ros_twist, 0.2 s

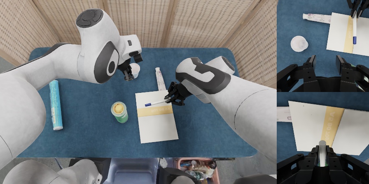R 426 -116 123, -21 45 -87, -92 -40 1, 13. L 471 89 276, 11 -24 -97, -91 -40 0, 40. Camera 170 14 861, 34 4 -94, 15 -99 2

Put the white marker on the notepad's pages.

right_twist: {linear: {x: -0.236, y: -0.053, z: -0.121}, angular: {x: 0.00, y: 0.00, z: 0.00}}
right_gripper: {position: 0.000}
left_twist: {linear: {x: -0.020, y: 0.162, z: 0.093}, angular: {x: 0.00, y: 0.00, z: 0.00}}
left_gripper: {position: 0.040}
